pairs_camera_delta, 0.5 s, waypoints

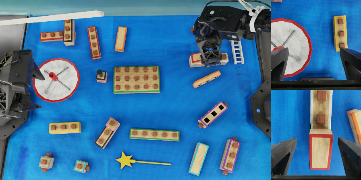R 239 -124 790, 28 27 92, 9 95 -30, 56. L -246 5 618, 47 25 85, -1 96 -28, 70. Camera 791, -2 -30 -95

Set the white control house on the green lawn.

R: position x=+15 y=+20 z=+42 rotation rx=+0.3 ry=+0.0 rz=+0.1 grip=-1
